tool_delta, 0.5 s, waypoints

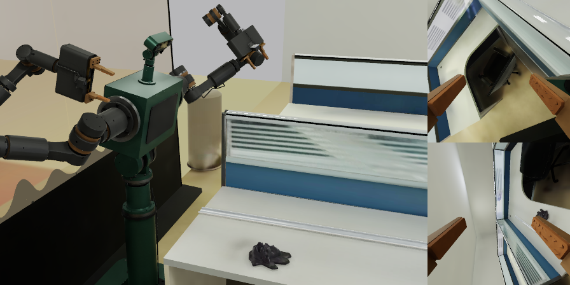R -294 331 1359, 90 26 -35, -25 96 10, 72. L 200 422 2175, 60 77 -21, -73 42 -54, 72. Base. Camera 939, 0 34 94, 100 0 0

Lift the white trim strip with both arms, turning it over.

R393532648492483469500 L568581534485495497500 B500500499
